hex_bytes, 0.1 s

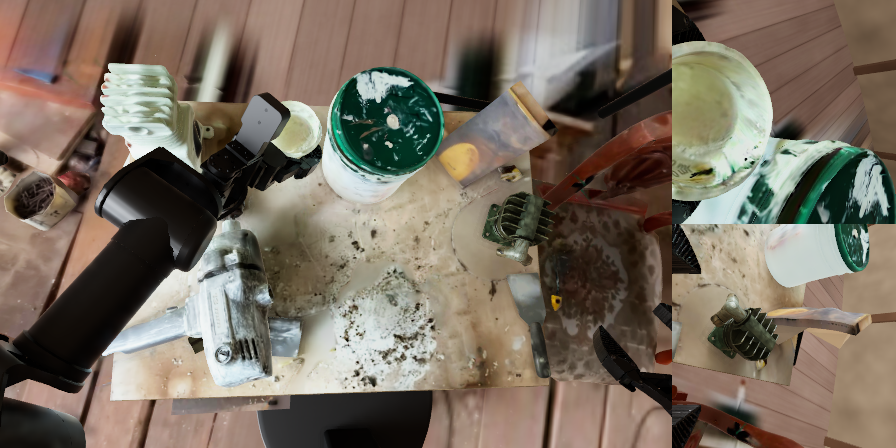R 521 624 -23, -26 59 76, 95 3 30, 105. L 14 733 288, 48 65 59, 77 0 -63, 82. Camera 859, 11 98 17, 99 -12 0

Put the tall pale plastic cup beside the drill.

8008008008008008000007FC8038018008008009A7
